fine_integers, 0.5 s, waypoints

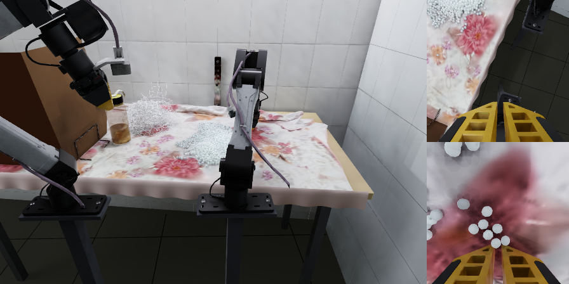R 471 -339 15, 7 -2 -100, 97 -23 7, 5. L 59 85 273, 13 -40 -91, -95 -32 0, 5. Camera -543 -160 488, 88 -2 -47, -2 -100 0
47081,-33928,1475,24239,19119,649,516,5900,8491,27259,23106,-16595,5059,482

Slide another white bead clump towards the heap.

48170,-28044,1567,22952,20688,699,496,5902,8485,27257,23098,-16590,5073,424
